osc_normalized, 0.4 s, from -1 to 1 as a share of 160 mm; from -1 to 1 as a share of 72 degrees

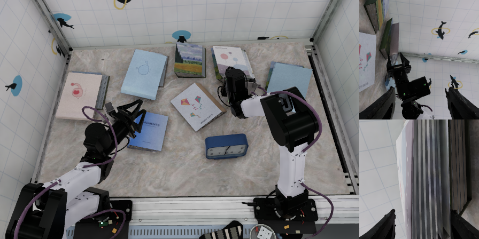R 511 -163 77, 92 1 -40, -40 18 -90, 52. L 296 162 191, 80 -60 -1, 8 9 99, 52. Camera -172 -7 943, 49 5 -87, 0 -100 -5

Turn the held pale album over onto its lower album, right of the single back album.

[-0.008, -0.039, 0.013, -0.013, -0.005, -0.020, -0.68, 0.000, 0.000, 0.000, 0.000, 0.000, 0.000, -0.15]
